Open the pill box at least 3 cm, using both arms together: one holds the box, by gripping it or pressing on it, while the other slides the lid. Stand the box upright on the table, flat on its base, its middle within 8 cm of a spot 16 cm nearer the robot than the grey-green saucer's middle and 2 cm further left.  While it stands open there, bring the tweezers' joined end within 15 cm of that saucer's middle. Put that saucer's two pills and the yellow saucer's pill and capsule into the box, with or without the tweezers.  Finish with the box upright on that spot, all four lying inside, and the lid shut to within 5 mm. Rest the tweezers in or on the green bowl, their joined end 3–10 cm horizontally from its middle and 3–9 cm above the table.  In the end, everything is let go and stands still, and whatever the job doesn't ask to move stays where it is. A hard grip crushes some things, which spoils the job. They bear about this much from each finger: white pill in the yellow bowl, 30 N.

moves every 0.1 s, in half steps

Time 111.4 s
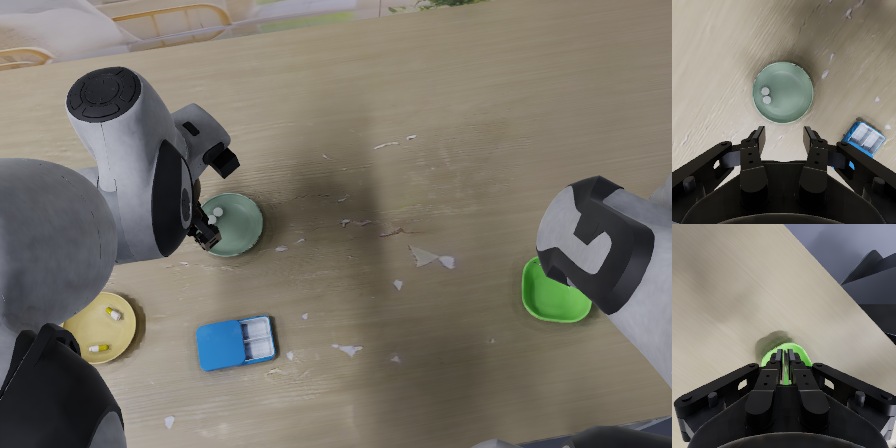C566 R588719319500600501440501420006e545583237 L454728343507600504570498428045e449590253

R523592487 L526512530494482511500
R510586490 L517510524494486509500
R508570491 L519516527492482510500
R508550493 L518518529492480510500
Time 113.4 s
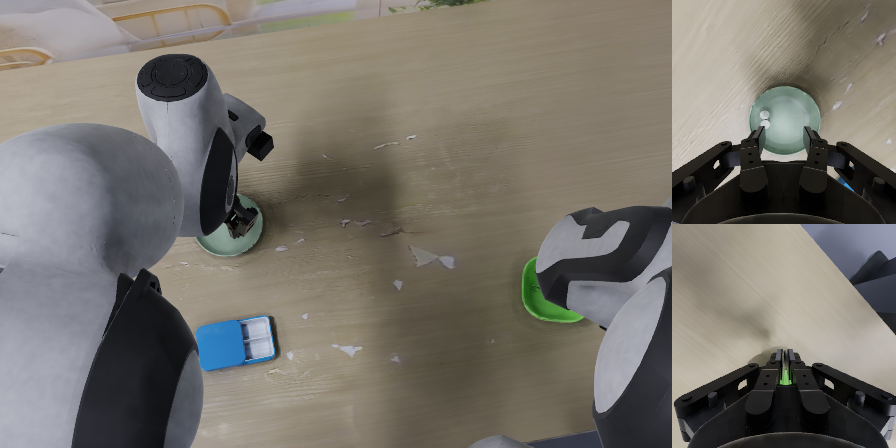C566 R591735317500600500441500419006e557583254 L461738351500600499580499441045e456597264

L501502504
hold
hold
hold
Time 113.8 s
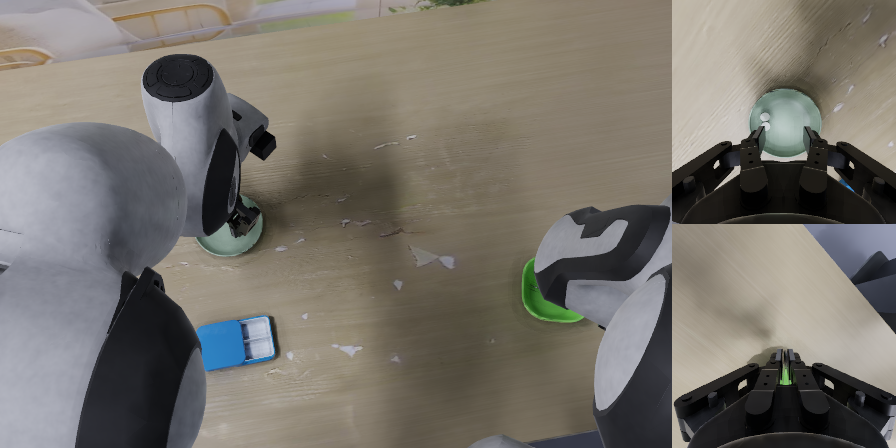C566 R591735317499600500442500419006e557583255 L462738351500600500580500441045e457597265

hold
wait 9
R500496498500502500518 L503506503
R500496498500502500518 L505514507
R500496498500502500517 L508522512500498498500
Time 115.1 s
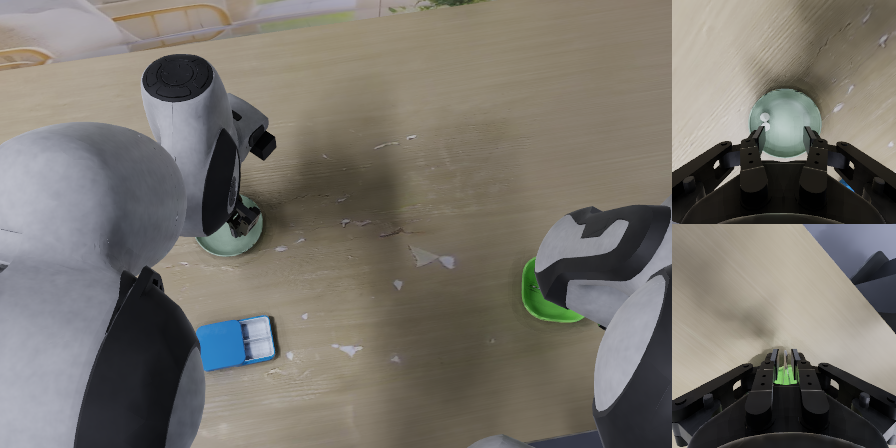C566 R591735317500600500442500419016e557583255 L462738351500600500580500441045e456597265

R498496498500502500508 L508528518
R499470496500494500500 L507532516
R497442495498486500500 L505534513502496498500
R496430499498470500500 L504526509
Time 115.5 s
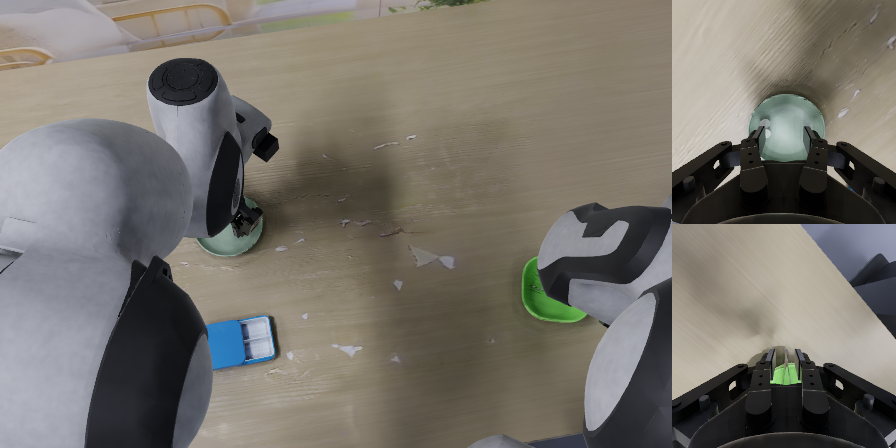C566 R591731317500600500444500417024e555583251 L462741353499600500580501440045e457599267

R495424505500458500500 L505518507
R490434516500452500500 L505512505
R486446528500448502500 L505506505
R482462537497446503500 L507506506
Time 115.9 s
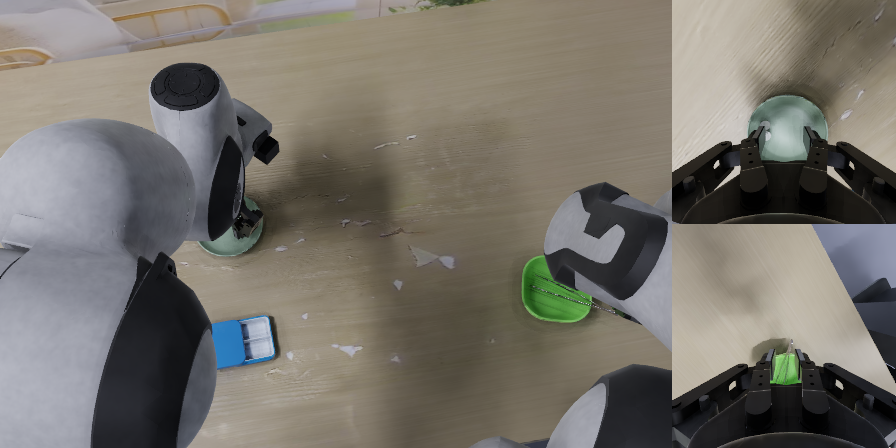C566 R591722320501600501464502407024e549582242 L462743353499600501580501440045e457600268

R482474545497446503500 L505506505
R483484552495446503500 L505506503
R482490553495446503500 L503506503
R487500540495460503500 L502504500
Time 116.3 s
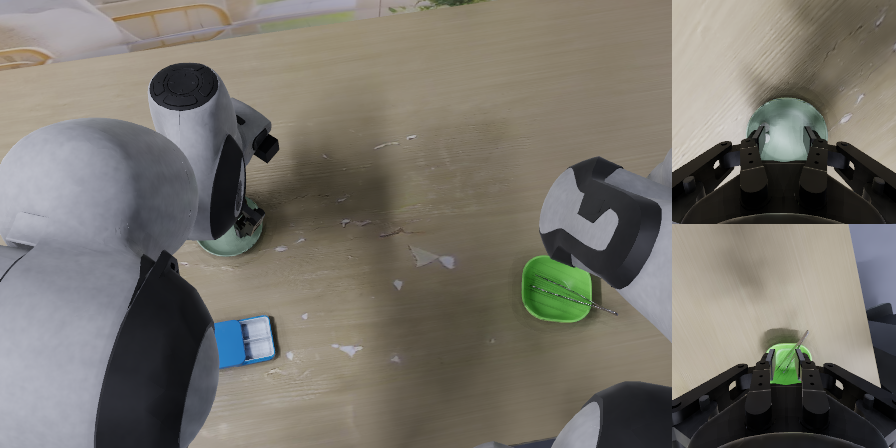C566 R589718326502600503488503401024e549582242 L462743353500600501582500442045e458601269

R490506539493464503500
R492508535493466503500
R492508535493466503500
R494508529493474505500
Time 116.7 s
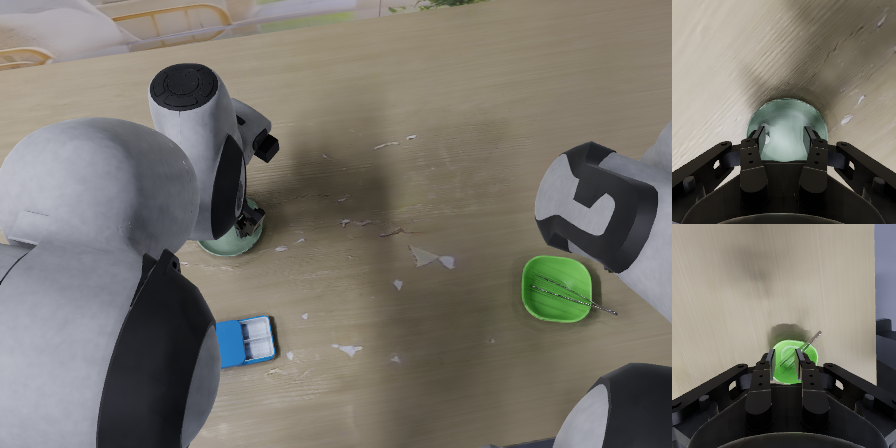C566 R587717331502600503503503400024e550582244 L463744353500600501582500442045e458601269

R495508525493476505500
R495510523493478503500
R495508525493476503500
R495508525493476503500
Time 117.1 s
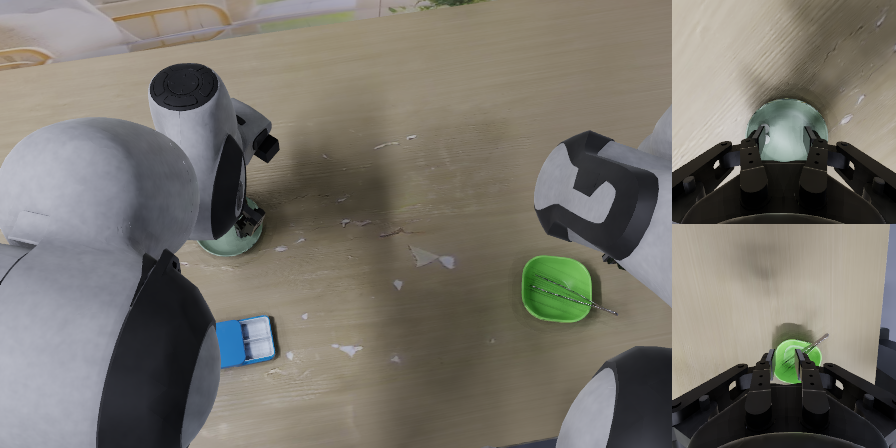C566 R587717333501600503512502401024e551582246 L463744353500600501581500442045e458601269

R494508527493476503500
R495508523493480503500
R496510518493486503500
R497510512493490503500
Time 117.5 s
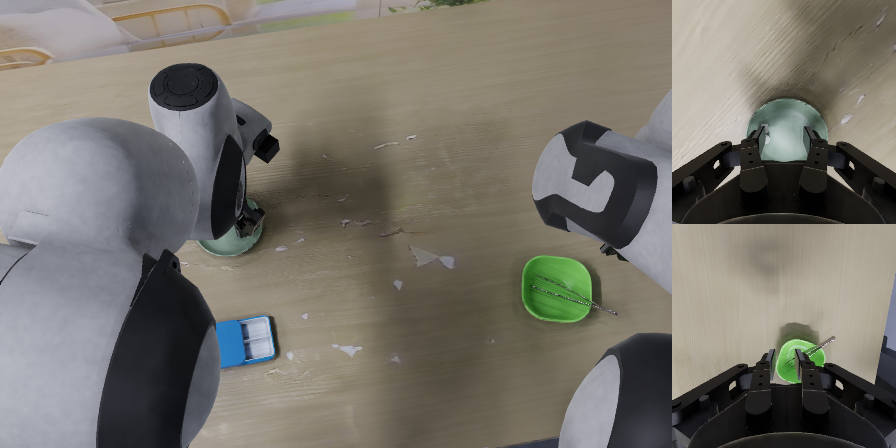C566 R586717336501600502519502402024e552582248 L463744353500600501581500442045e458601269

R498512508493494503500
R499510506493494503500
R499510506493494503500
R499508506496496501500
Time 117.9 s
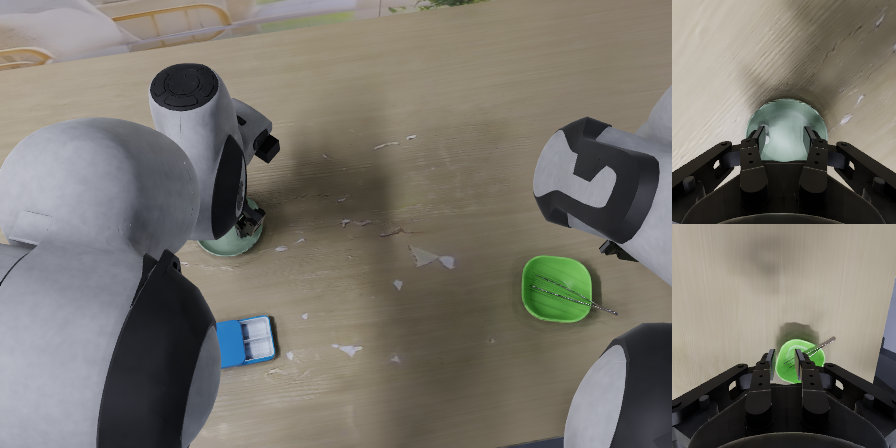C566 R586717336500600501521501402024e553583249 L463744353500600501581500442045e458601269

R499506506
R500504502
hold
hold
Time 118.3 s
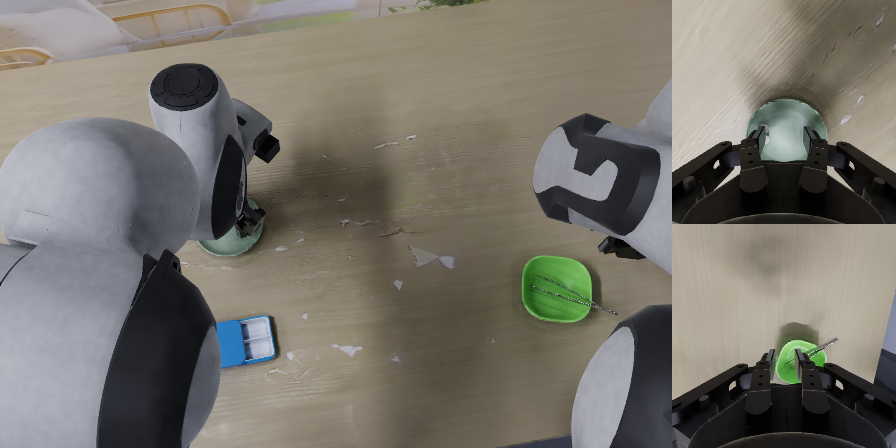C566 R586718337500600500522500402024e554583251 L463744353500600501581500442045e458601269

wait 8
L501502496
L501506494498500502500
L500508492
L500512492
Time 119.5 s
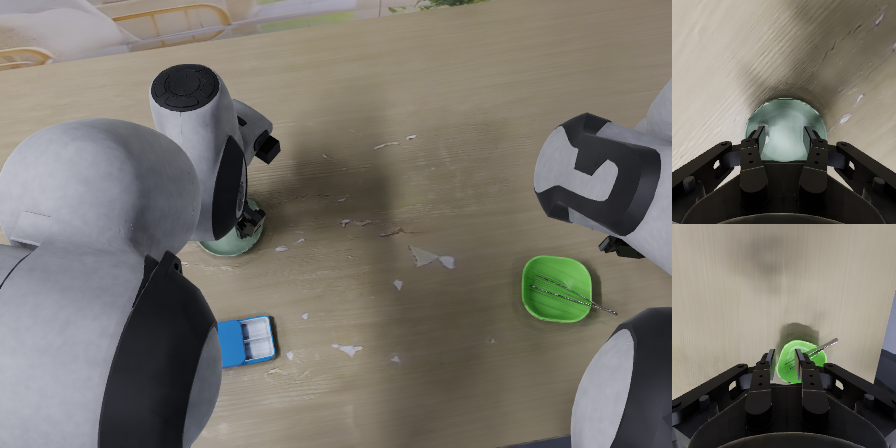C566 R586718337500600500522500402024e554583251 L463744353500600501581500442045e458601269

L499510494
R499502496 L498510498
R499502496 L498508500
L498506500
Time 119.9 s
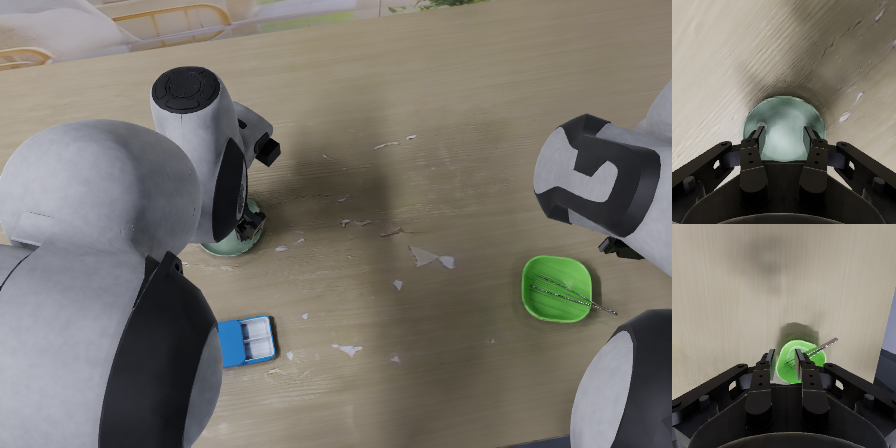C566 R586718337500600500522500402024e554583250 L463744352500600500581500441045e458601269

L498506500
L498506500
L498506502
L500506502
L500506502
L500506502
L500506502
L499504504
L499504504
L500504502
L500504502
L500504502
L500504502
L500504502
L500504502
L500504502
L500504502498500500460
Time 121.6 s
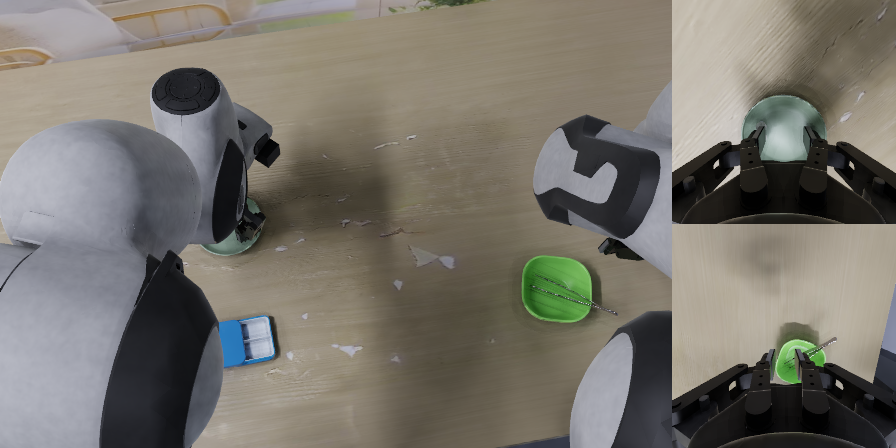C566 R586718336500600500522500402024e554583250 L463744352500600500581500442045e458601269

L500504502498502500460
L500504500498502500460
L500502498498502500470
L499502494498502500480
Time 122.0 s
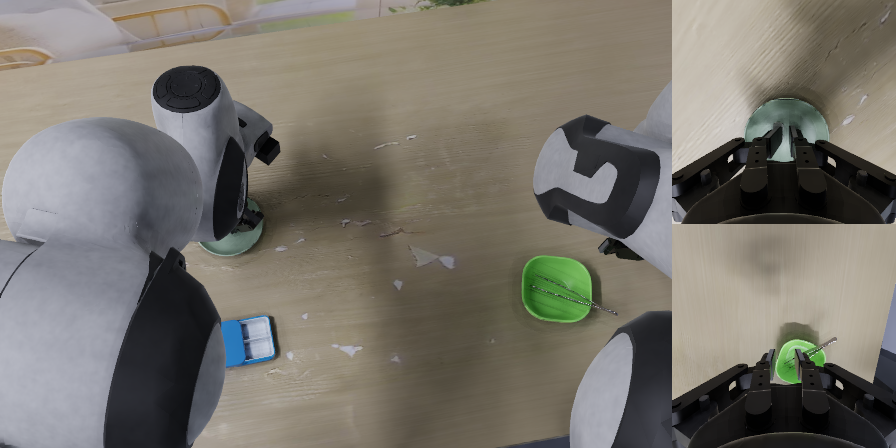C566 R586718336500600500522500402024e554583250 L463745353500600501581500442009e458602270

L502500492498502500489
L500500492
L499500494
L499500494
L499500494
L499500494
L499500494
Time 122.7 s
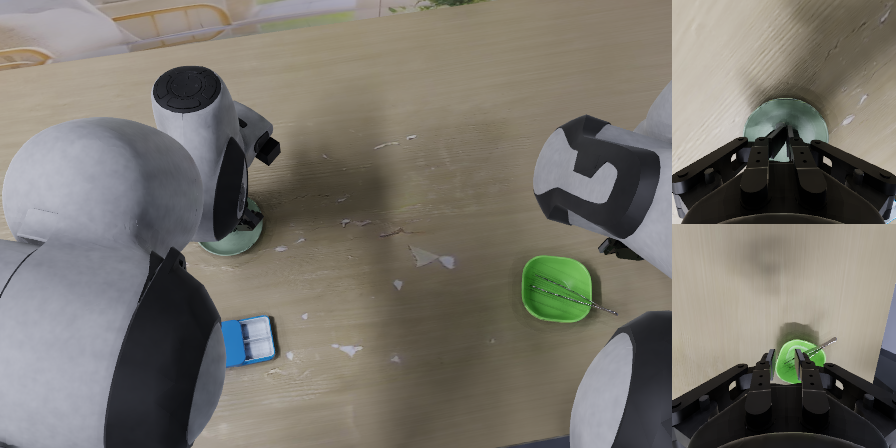C566 R586718336500600500522500402024e554583250 L463745353500600500581500442005e458602270

L499500494
L499470494
L499440494
L497438497498500500519
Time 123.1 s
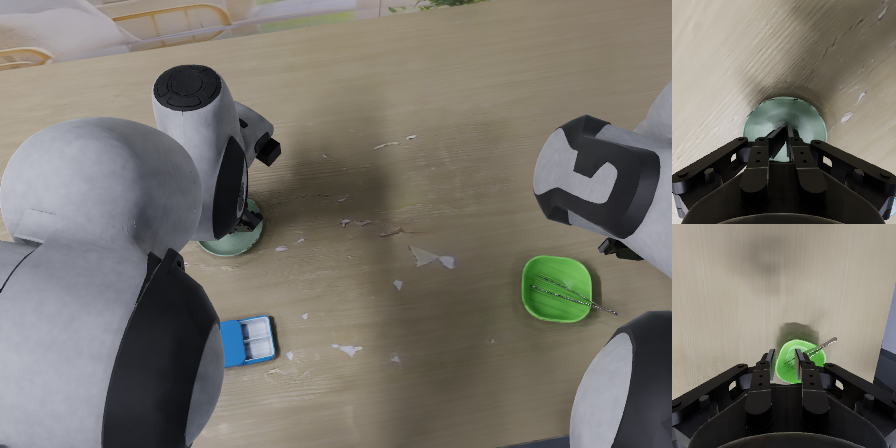C566 R586718336500600500522500402024e554583250 L463744352500600499581500441006e458601269

L493440505500498500519
L492448509502496498516
L490458506502496500507
L492466507
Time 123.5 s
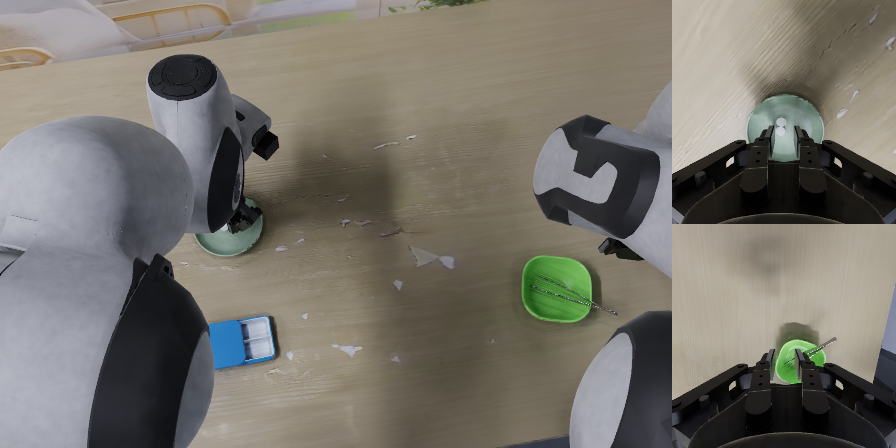C566 R586718336500600500522500402024e554583250 L462741352500600498580499441023e457600268

L495468505
L497468505
L497468505
L499470506
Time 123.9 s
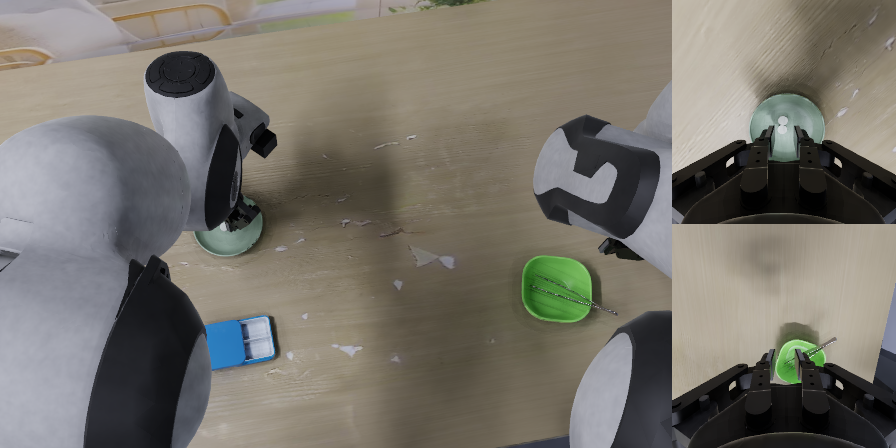C566 R586718336500600500522500402024e554583250 L462739353500600499581499441023e457599267

L499476504
L502488500
L504498499
L503506497
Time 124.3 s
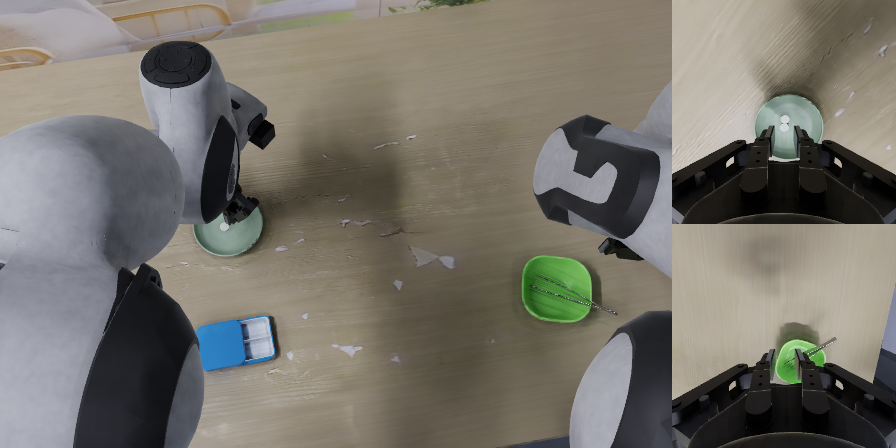C566 R586718336500600500522500402024e554583250 L462736353500600500581500442023e456598265

L501508496
L498508498
L498506500
L497504503
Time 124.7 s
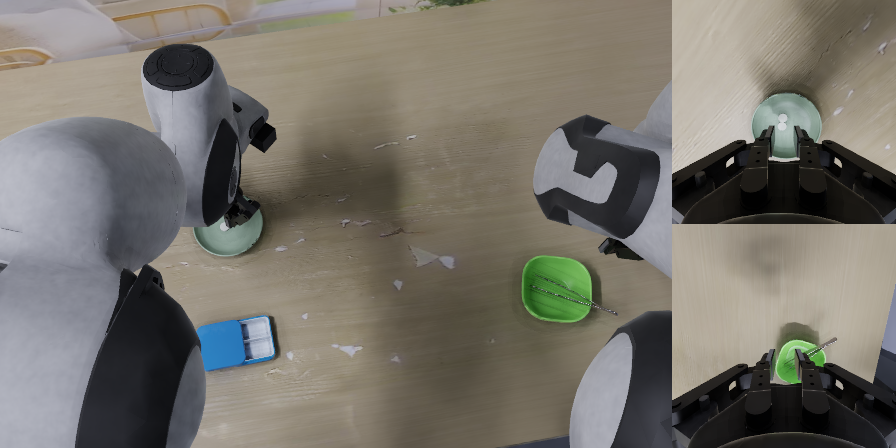C566 R586718336500600500522500402024e554583250 L462737353500600499581500442023e457598265

L499504504
L499502504
L499502504
L499502504
L501512506502506498500
L502522509502512498500
L502522509502512498500
L504524511502514498500
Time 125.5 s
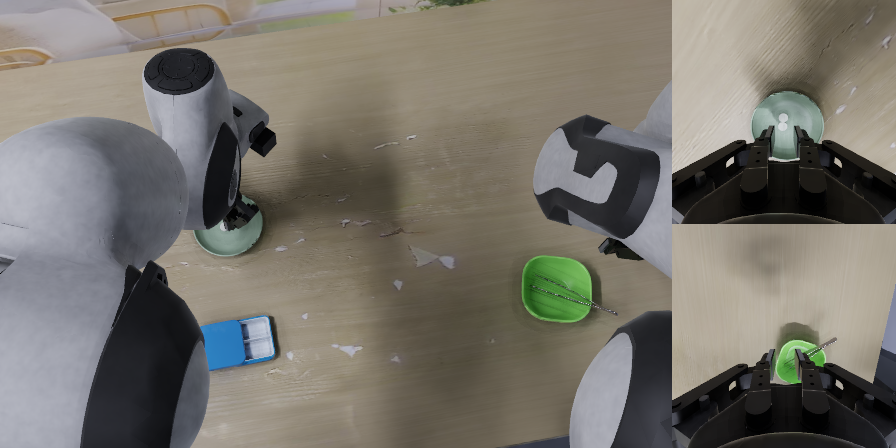C566 R586718336500600500522500402024e554583250 L461739352499600499580500440023e457598266

L507522514502516498500
L509522516502516498500
L509516516503514497500
L507516516505510497500
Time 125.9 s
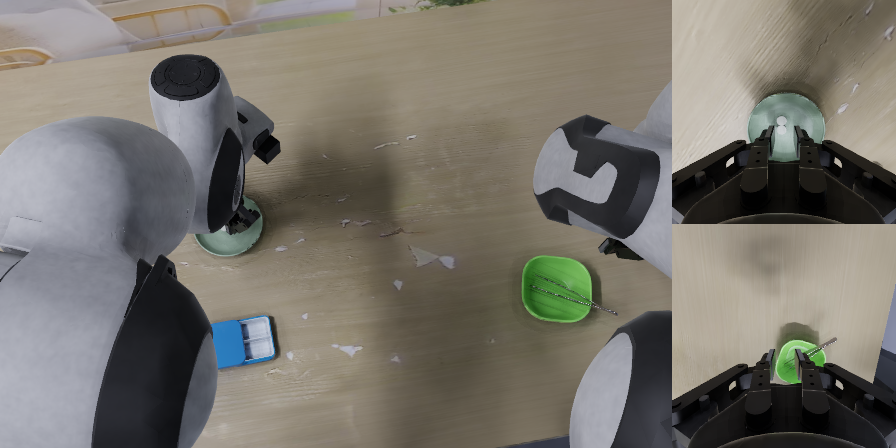C566 R586718336500600500522500402024e554583250 L462741352499600498577500436023e458600268

L505514515505506497500
L503514515505504497500
L503516513505504497500
L503512513505504497500
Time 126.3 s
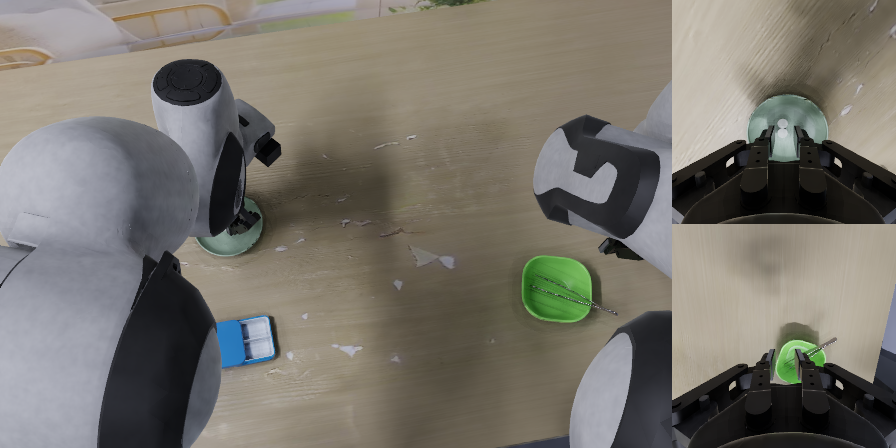C566 R586718336500600500522500402024e554583250 L462743353498600499576501435023e458601269

L504508511503504497500
L506504511503504497500
L506502511503504495500
L506502511503504495500
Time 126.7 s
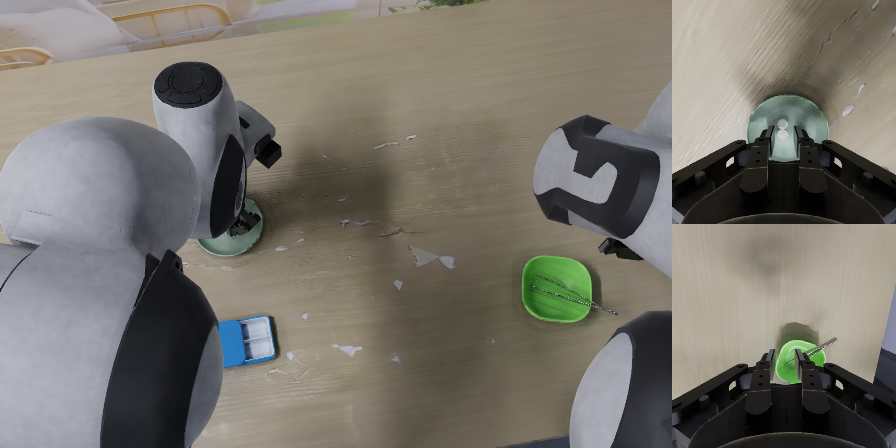C566 R586718336500600500522500402024e554583250 L462744353498600499576501435023e458601269

L506502511503504495500
L504502509
L503502507
L503502505
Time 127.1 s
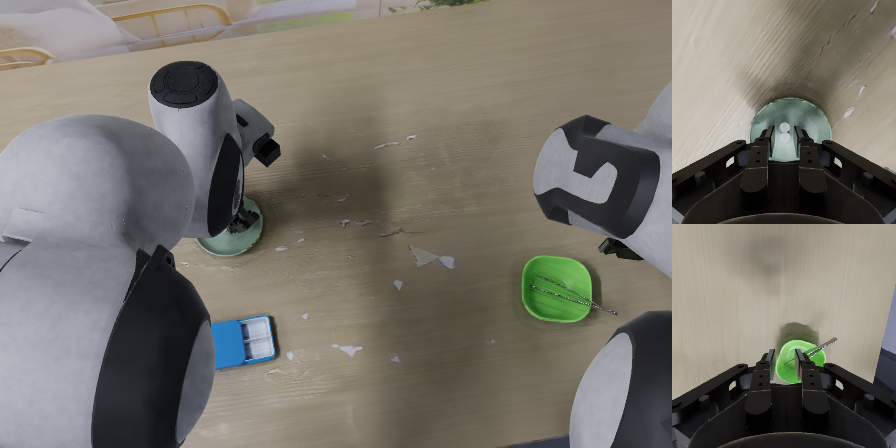C566 R586718336500600500522500402024e554583250 L462744354500600501574501433023e457601270

L504502501
L504502501
hold
hold
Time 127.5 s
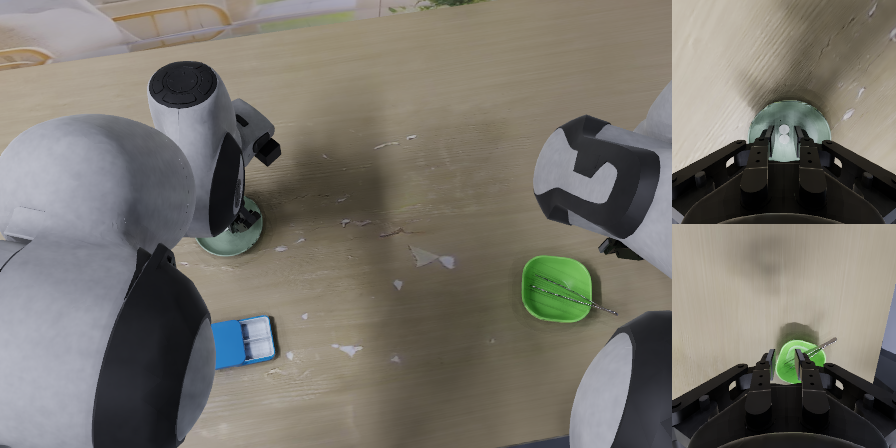C566 R586718336500600500522500402024e554583250 L462744354501600501575500433023e457601270

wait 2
L500502498
L499506496
L499508494498498502500
L500510492
L500508492
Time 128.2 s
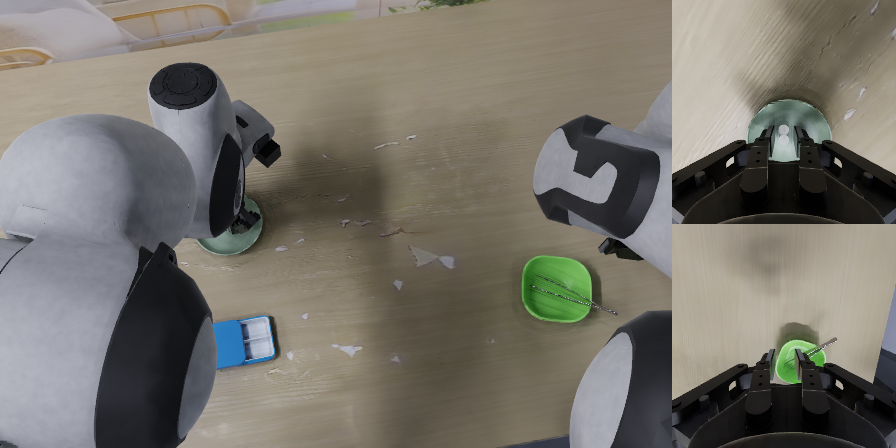C566 R586718336500600500522500402024e554583250 L462745354501600500575500434023e457602270

L502506492
L502506492
L502506492
L502506492
L502506492
L502506492
L501506494
L501506494
L501506494
L499506494
L499506494
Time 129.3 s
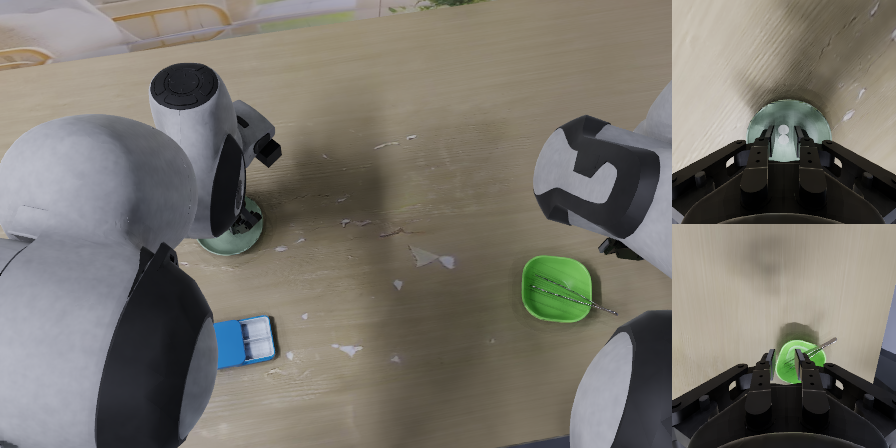C566 R586718336500600500522500402024e554583250 L462745354501600500575500434023e457602270

L499506494
L499506494
L497506493498500502485
L497506493498502502485
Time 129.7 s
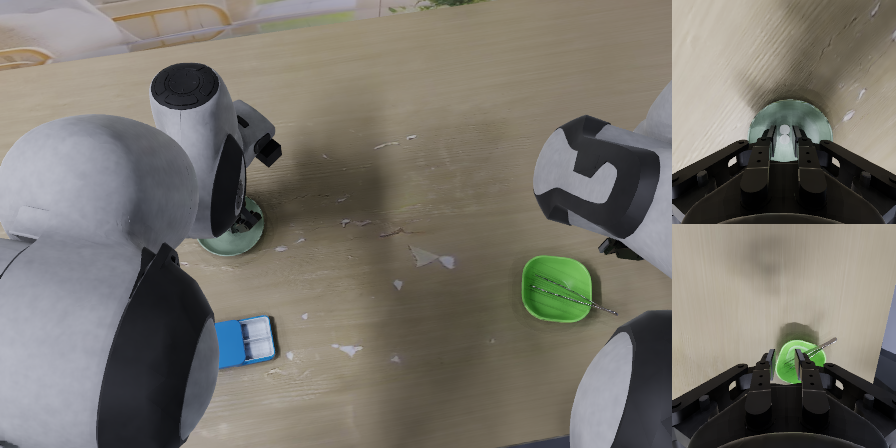C566 R586718336500600500522500402024e554583250 L462745354500600501575500434020e457602270

L499506494498502502489
L499506494
L499506494
L499506494
L497506493
L497506493
L497506493
L497506493
L497470493
L497436493
L497436493
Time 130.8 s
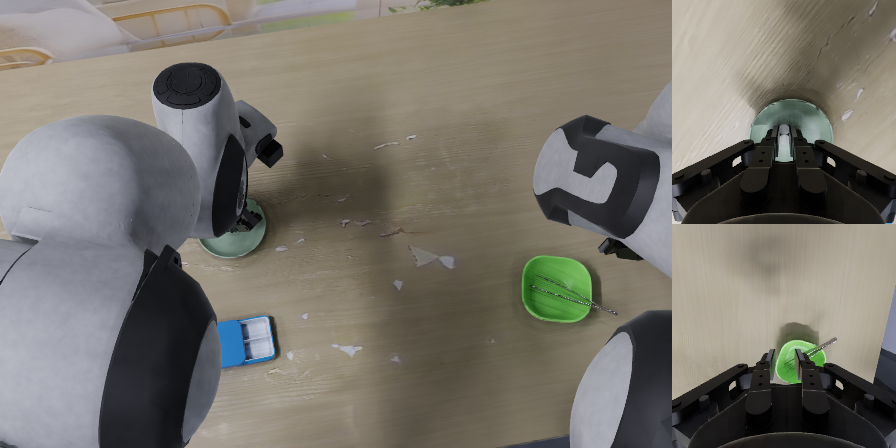C566 R586718336500600500522500402024e554583250 L463744353500600500575500434012e458601270

L497438495
L490446498
L486456499
L484462499
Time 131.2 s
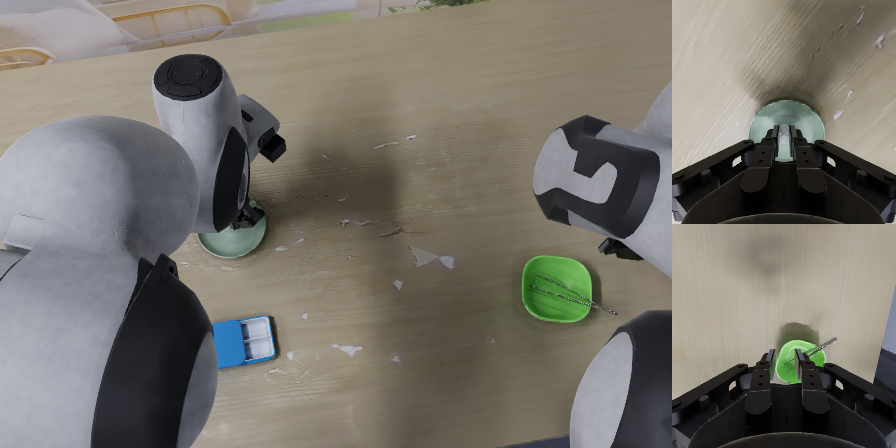C566 R586718336500600500522500402024e554583250 L464741353501600499575499434012e457600268

L484464499
L488466497
L492474498
L497486497
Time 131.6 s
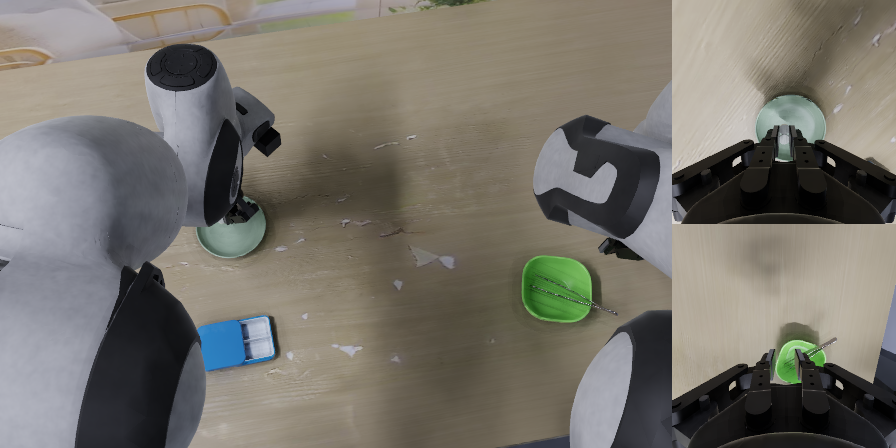C566 R586718336500600500522500402024e554583250 L462737353500600500575500434012e456598266

hold
L500506500
L500508502
L501508504
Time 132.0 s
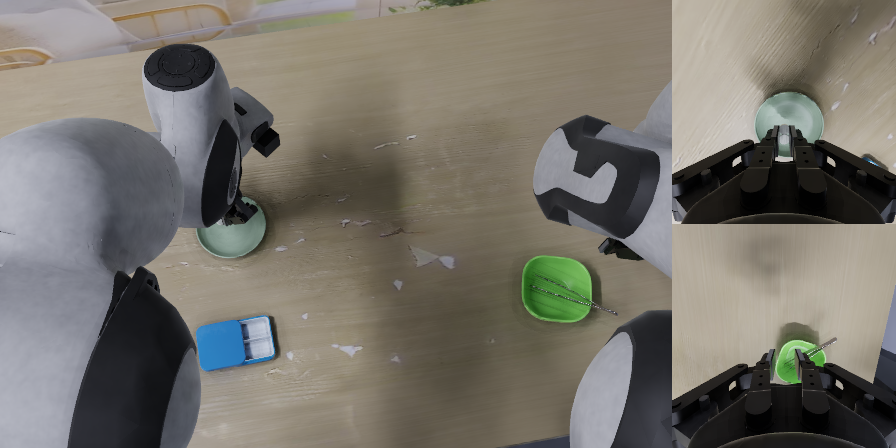C566 R586718336500600500522500402024e554583250 L462736352500600499575500434012e456597265

L501506504
L501506506
L501506506
L501506506
L503504507
L503504507
L503502507
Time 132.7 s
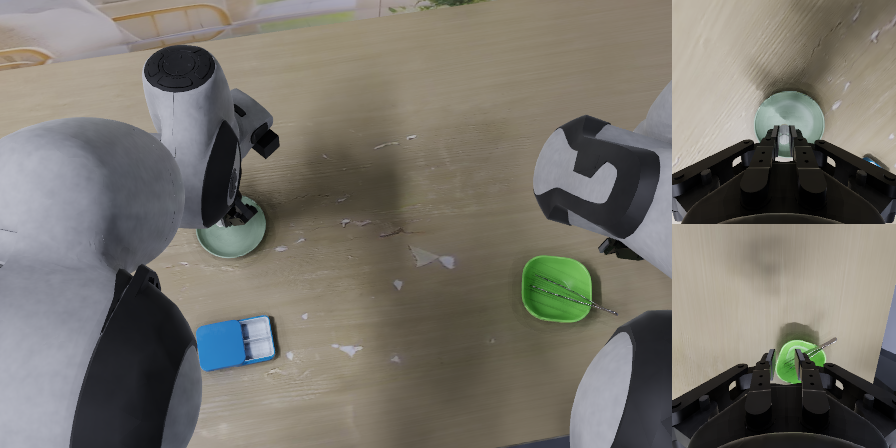C566 R586718336500600500522500402024e554583250 L462737352500600499575500434012e456597265

L503500507
L501500506
hold
hold
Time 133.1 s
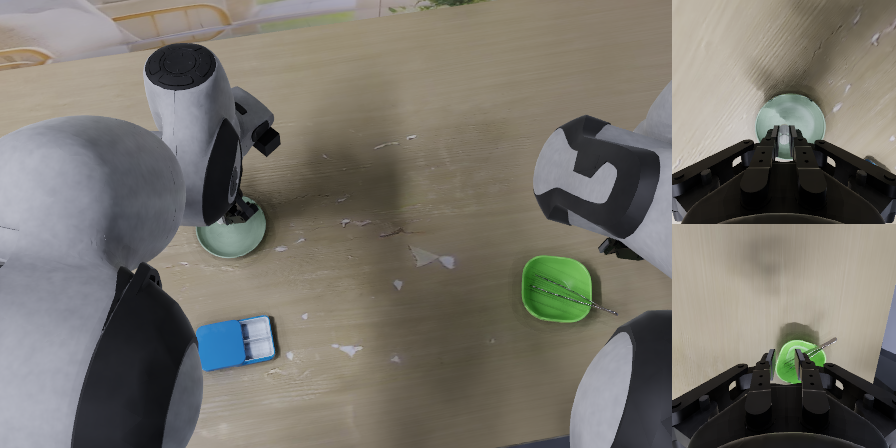C566 R586718336500600500522500402024e554583250 L462737353500600499575500434012e456598265

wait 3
L510490472500514498500
L518480445500530498500
L518480443500530498500
L519478422502538498500
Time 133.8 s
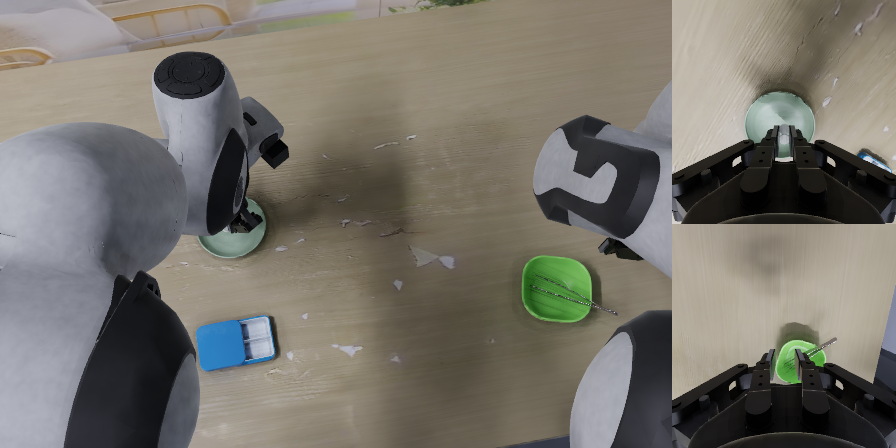C566 R586718336500600500522500402024e554583250 L464737350499600499569499428012e456597264

L520478408502542498500
L517482414502538498500
L518482406502540498500
L519484400502544498500
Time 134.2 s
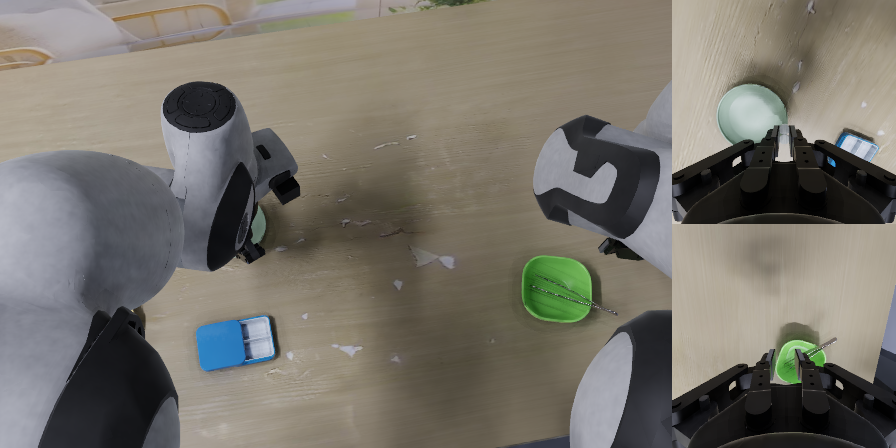C566 R586718336500600500522500402024e554583250 L468736341499600499556499417012e455593259

L517484412502540498500
L520484406502542498500
L521484404502544498500
L517486414502538498500
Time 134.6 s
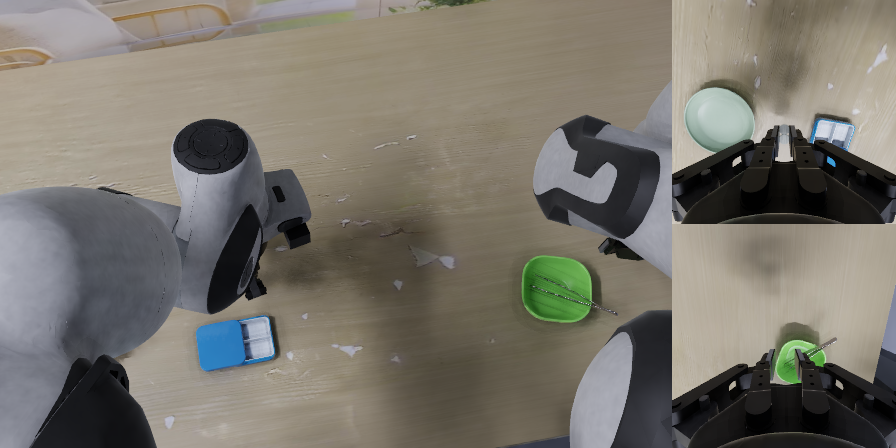C566 R586718336500600500522500402024e554583250 L471736330499600499539499408012e454590252

L516496417503530497500
L511502429503524497500
L510508437502520498500
L508510444502516498500
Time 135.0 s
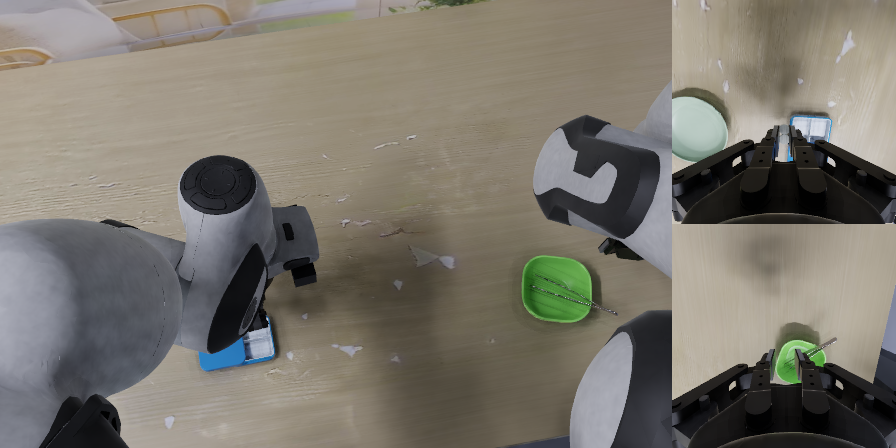C566 R586718336500600500522500402024e554583250 L474737321499600499527499404012e453588248

L506508452502512498500
L504504462502510498500
L500504471500508498500
L498506481500506498500
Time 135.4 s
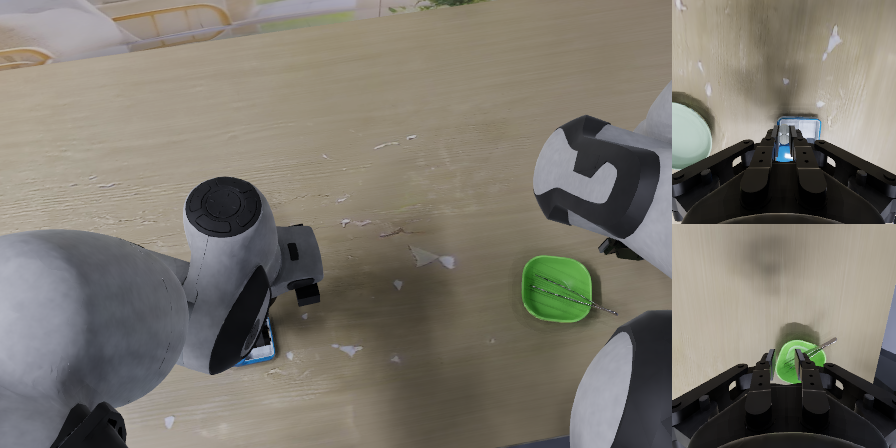C566 R586718336500600500522500402024e554583250 L475739316499600499524499403012e454588248

L497510485
L499512487
L499518487
L498516489
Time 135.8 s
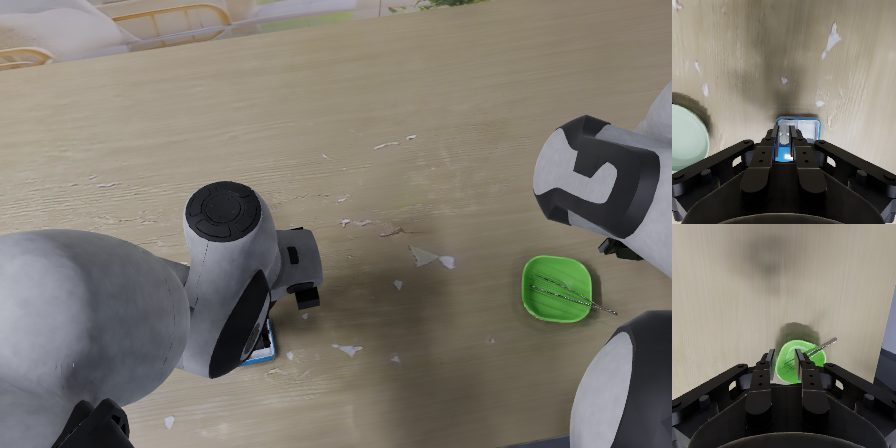C566 R586718336500600500522500402024e554583250 L475741316500600500523500403012e454588249

L498512489
L498508489
L498504491
L498502491
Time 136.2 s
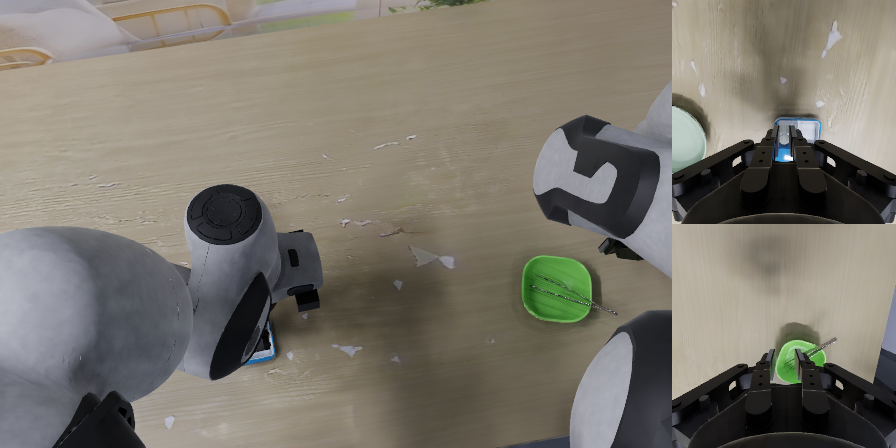C566 R586718336500600500522500402024e554583250 L475742315499600500523500403012e454589250

L498502491
L498502491
L500502492
L499500494
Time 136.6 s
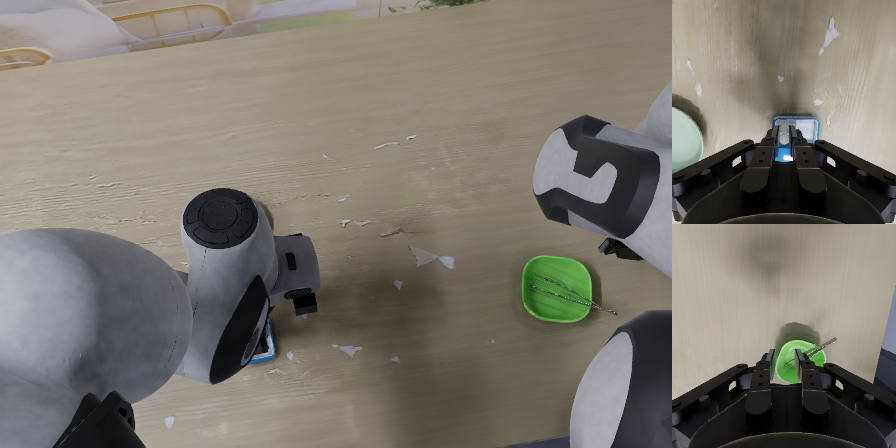C566 R586718336500600500522500402024e554583250 L474742314500600499522499402012e454589250

hold
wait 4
L498496502
L498496502
L500496502
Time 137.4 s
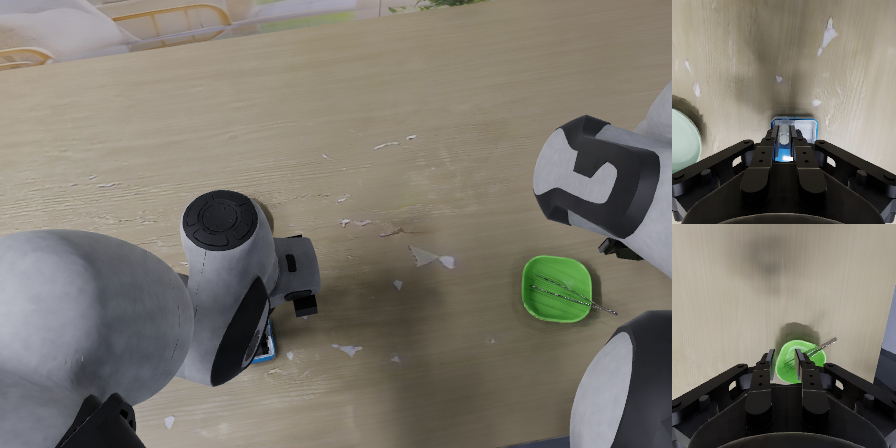C566 R586718336500600500522500402024e554583250 L475742314500600500522499402012e454589249

hold
hold
hold
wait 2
L498500498500500502507
